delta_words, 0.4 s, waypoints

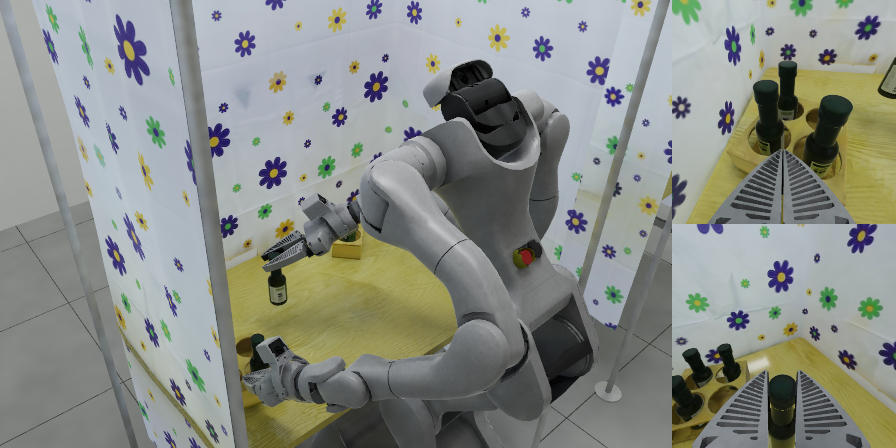R -167 943 1216, -86 48 -15, -17 1 99, 35. L -197 1074 952, -58 60 55, 69 0 72, 0. Camera 1153, 0 56 83, 100 0 0

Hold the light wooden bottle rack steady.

R left 37 up 3 near 97 ccw 9 tipleft 1 close 35 L right 4 down 6 near 3 tipright 1
